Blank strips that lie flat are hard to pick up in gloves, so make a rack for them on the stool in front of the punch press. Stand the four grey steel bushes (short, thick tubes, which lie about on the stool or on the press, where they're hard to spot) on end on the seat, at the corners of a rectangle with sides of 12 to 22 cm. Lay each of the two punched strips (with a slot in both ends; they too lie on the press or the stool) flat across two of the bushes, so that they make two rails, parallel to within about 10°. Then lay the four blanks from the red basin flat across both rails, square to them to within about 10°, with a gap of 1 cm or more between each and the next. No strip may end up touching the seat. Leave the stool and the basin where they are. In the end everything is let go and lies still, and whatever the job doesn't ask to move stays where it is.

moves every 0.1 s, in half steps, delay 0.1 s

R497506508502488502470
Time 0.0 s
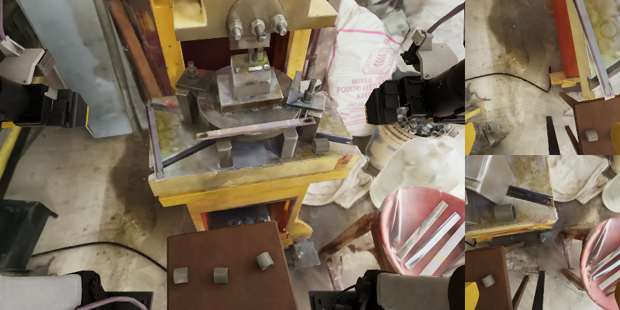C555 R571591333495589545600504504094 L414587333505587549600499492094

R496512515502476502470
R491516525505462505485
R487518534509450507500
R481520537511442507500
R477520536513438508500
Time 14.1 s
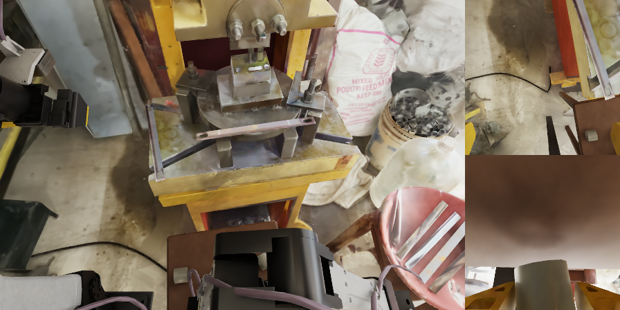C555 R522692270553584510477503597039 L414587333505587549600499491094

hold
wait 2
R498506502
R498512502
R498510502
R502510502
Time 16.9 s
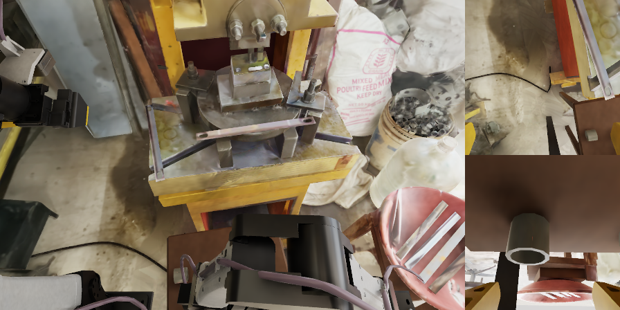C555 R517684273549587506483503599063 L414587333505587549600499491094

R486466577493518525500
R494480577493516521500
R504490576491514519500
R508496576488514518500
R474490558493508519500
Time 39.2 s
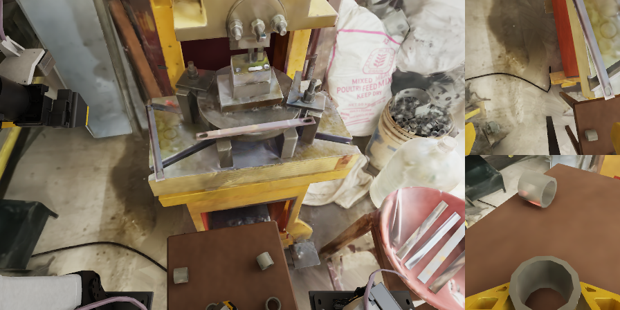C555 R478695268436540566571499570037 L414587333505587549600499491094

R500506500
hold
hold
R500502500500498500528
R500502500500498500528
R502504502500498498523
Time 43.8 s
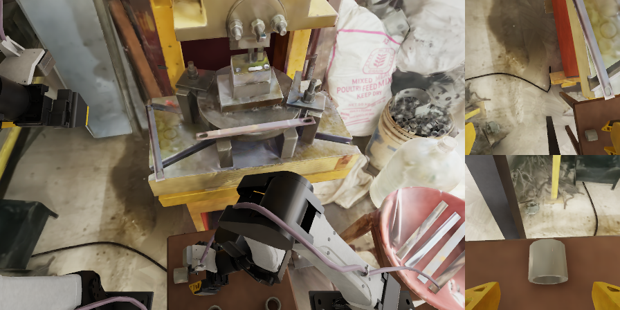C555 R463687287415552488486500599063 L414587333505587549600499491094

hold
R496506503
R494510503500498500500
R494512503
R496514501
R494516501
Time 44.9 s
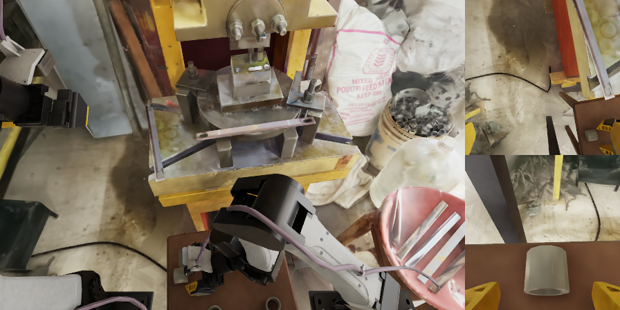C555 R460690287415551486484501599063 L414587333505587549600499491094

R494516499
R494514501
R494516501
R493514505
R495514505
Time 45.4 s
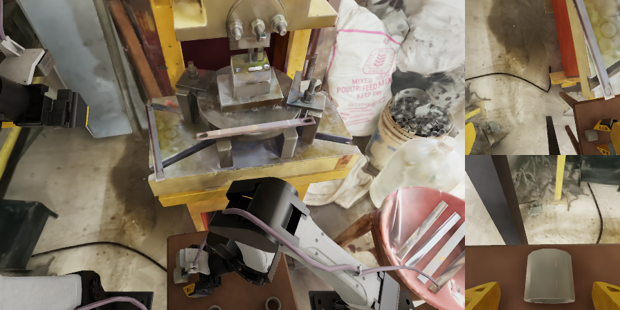C555 R458692286416551485483501598063 L414587333505587549600499491094

R495514505
R493516505
R495516505
R495516505
R493516507
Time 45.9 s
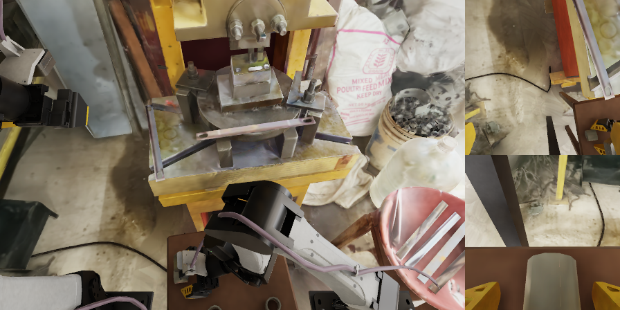C555 R457694286416552484482500598063 L414587333505587549600499491094

R493514507
R493514507
R491514507
R493514507
R497510506
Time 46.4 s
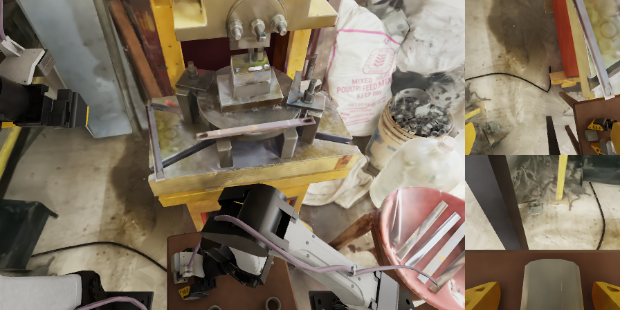C555 R455696286416551484482500598063 L414587333505587549600499491094

R501508506
R501504508
R503504508
R503506508
R503504506
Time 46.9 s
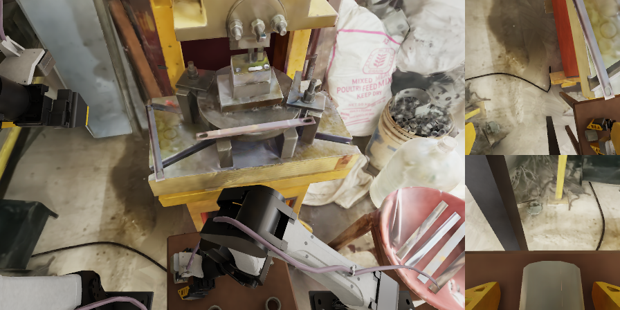C555 R454697286416552485482500598063 L414587333505587549600499491094

R501504506
R501500504
hold
hold
R500500500498500500460
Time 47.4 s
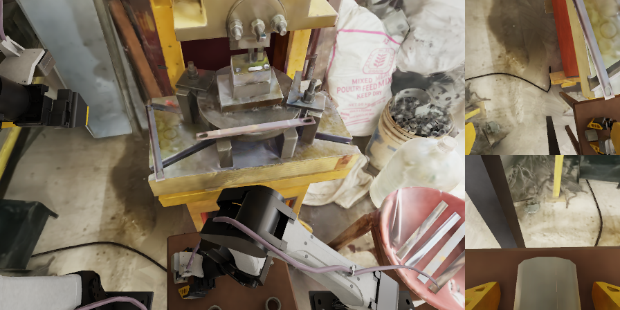C555 R455697286416553486484500599063 L414587333505587549600499491094

R500500500498500500460
R500500500500500500460
R500500500500500500465
R500500500500500500465
R500500500500500500465
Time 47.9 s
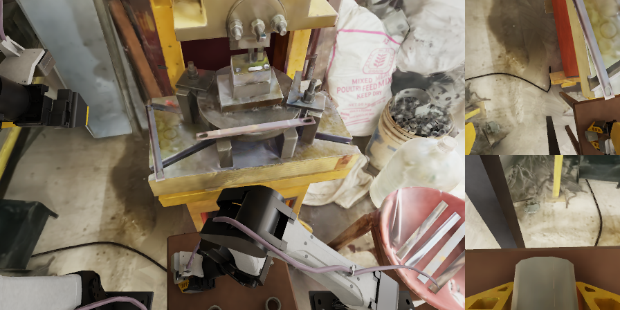C555 R454697287416552487484500599036 L414587333505587549600499491094

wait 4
R513466504500500498490
R525432509501500494490
R528428516505498481490
R508430531515496478490
R497446537523492475490
R493460539526490470490
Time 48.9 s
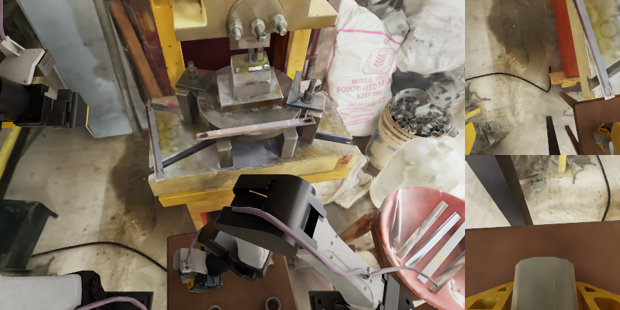C555 R462694286429568484484507598036 L414587333505587549600499491094

R488462544528490472490
R486458546529490474490
R486458548528490472490
R488460548528488470490
R486458546530488470490
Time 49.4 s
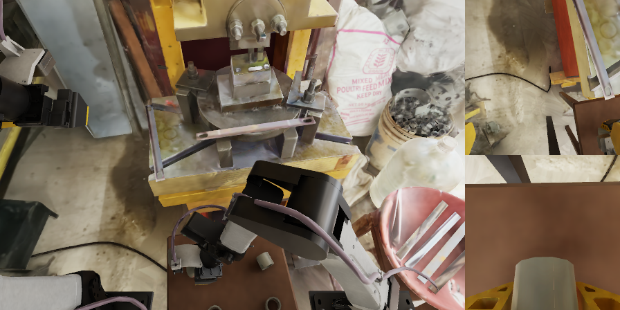C555 R468695291456589486481506598036 L414587333505587549600499491094

R486456544530488470490
R488458542528486470490
R492464542528486468490
R497472539525486464490
R507484533525488460490
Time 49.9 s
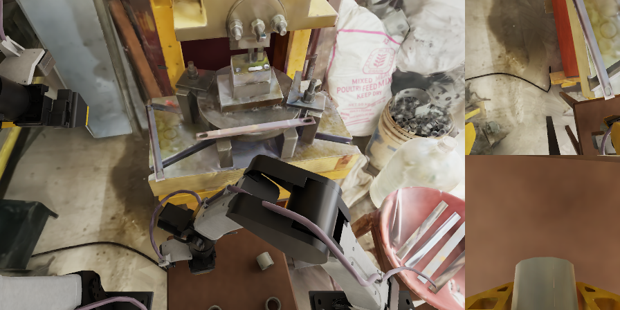C555 R470689298487599495474501597036 L414587333505587549600499491094

R515494532522488457490
R518494532522488455490
R515490534520488455490
R515486534520488457490
R513486535520486457490
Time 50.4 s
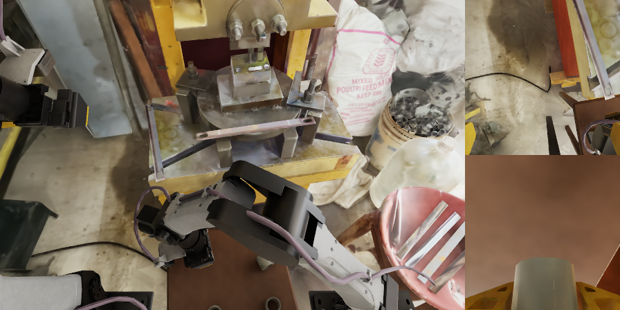C555 R476687301518598502470503595036 L414587333505587549600499491094

R517488534522486457490
R515506532521486459490
R512520531519488465490
R509522525515490474490
R506518517512492484490
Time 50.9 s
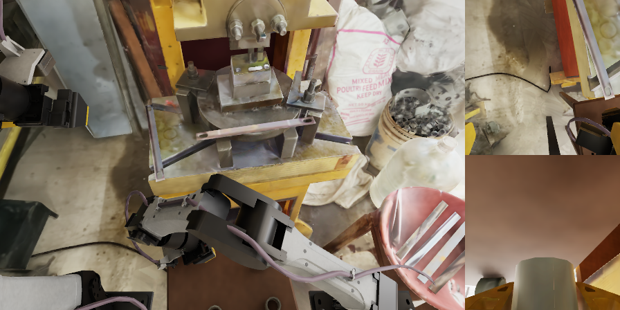C555 R480688306544589512464505593036 L414587333505587549600499491094

R500512512509494493490
R497510508508496497490
R497514506506496497490
R497516505
R497518505
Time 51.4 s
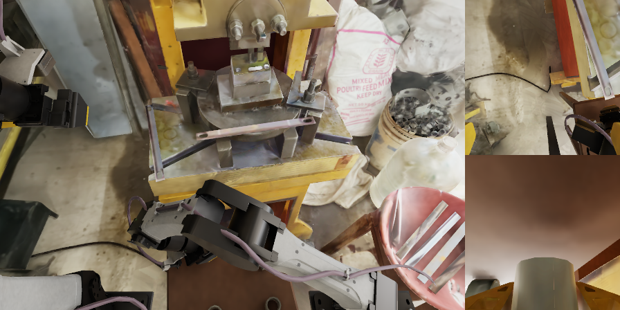C555 R481692307549586515463505593036 L414587333505587549600499491094

R495514505
R495508505
R495504505
R495502505
R493500505
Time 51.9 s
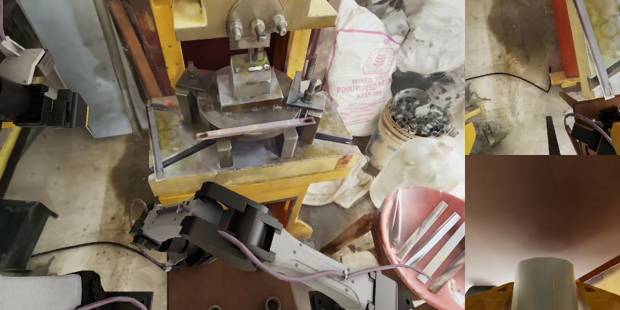C555 R482694307549586515463505593036 L414587333505587549600499491094

R495500505
R495500505
R496500503
hold
hold
hold
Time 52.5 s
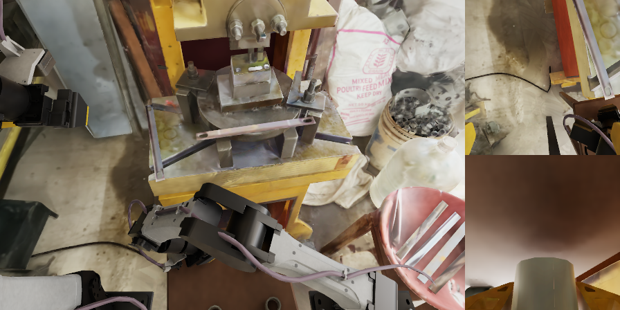C555 R481694308549586517462503592036 L414587333505587549600499491094

hold
hold
R500506500
R500512502
R500514500
R502514500
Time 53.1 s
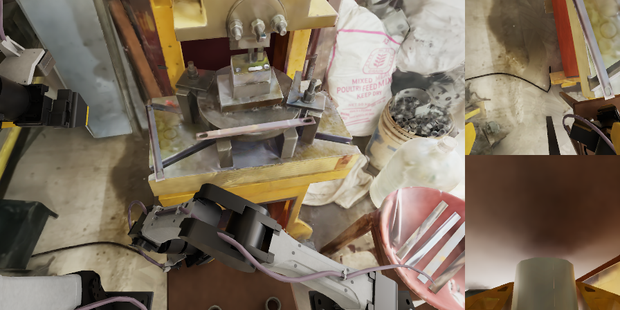C555 R481695308549586518462503592036 L414587333505587549600499491094

R500514500
R500512502
R500508500
R502504500
R502504500
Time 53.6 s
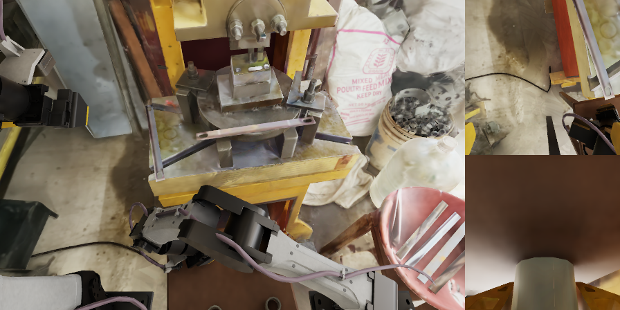C555 R481697308549585517462503592036 L414587333505587549600499491094

R502504500
R502504500
R502504500
R502504500
R500500500
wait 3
R500500500500500502529
R500500500500500502529
R502500500500500500523
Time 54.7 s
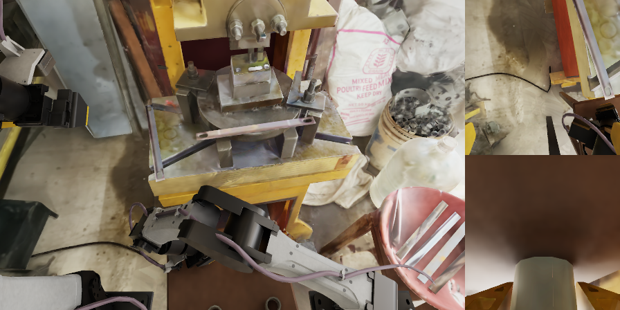C555 R480697308548586518462503592051 L414587333505587549600499491094

R506498499
R506498499
R506496499
R494480503501500504500
R483464506503500508500
R480436503503500508500
R474408500503500508500
R477394493506512513500
R476390487509524521500
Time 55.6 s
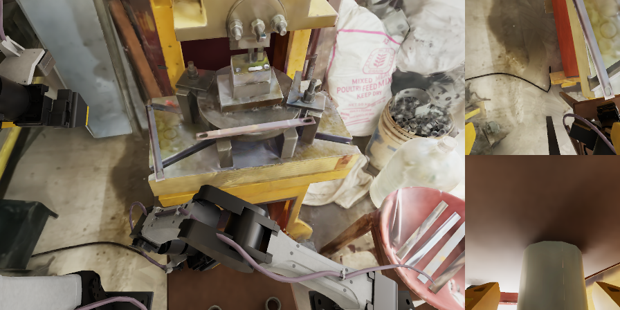C555 R482694307552584517462505592063 L414587333505587549600499491094

R495414478511538523500
R524442466511548519500
R543468460508556513500
R543480462508558513500
R538478467508560517500
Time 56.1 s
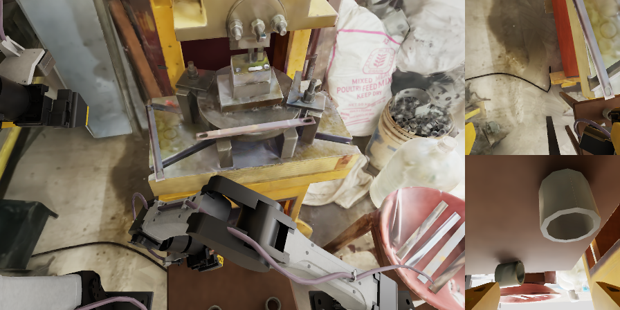C555 R487684303551585512483497599063 L414587333505587549600499491094

R536472469511560519500
R536468471511562519500
R536470471511562519500
R542474464510562517500
R545478458510562517500
